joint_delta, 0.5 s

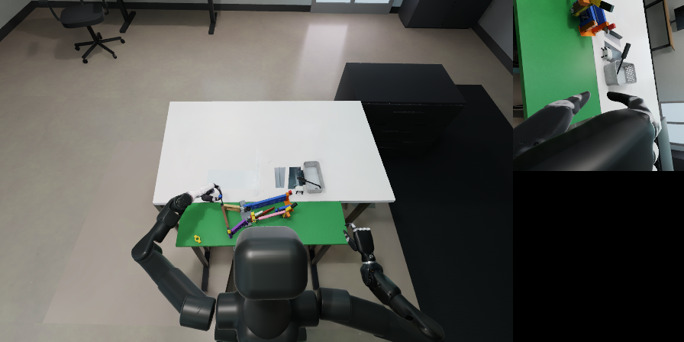R joints 26 -72 11 -30 -13 11 -44, 314 -377 172, 76 39 -52, 61 -14 78, 21, tips 2 92 166, 2 133 185, -10 96 122, -27 101 119, -48 106 117. L joints -54 54 -50 14 -28 10 -26, 508 178 143, -20 -74 -64, 96 -26 1, 13, tips -4 107 162, -3 142 170, 7 110 114, 24 113 115, 42 111 114. Camera -88 40 1249, 56 -3 -83, -4 -100 1

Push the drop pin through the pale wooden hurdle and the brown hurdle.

R500500500500500500500505t500501500i500500500 L501501481502494495515487t500500500
